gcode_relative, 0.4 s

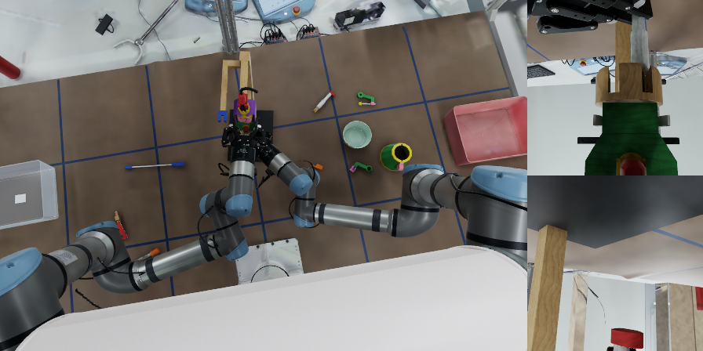R 543 -4 162, 81 52 -26, -54 84 0, 13. L 531 -10 335, 94 -21 -26, 22 98 0, 69. Camera 155 -8 1347, 18 -3 -98, -18 -98 -1

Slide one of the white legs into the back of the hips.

T1 G91 G1 X-3.3 Y1.6 Z0.0 A0.0 B0.0 C0.0 S0.4
T2 G91 G1 X0.0 Y0.0 Z0.0 A0.0 B0.0 C0.0 S28.7
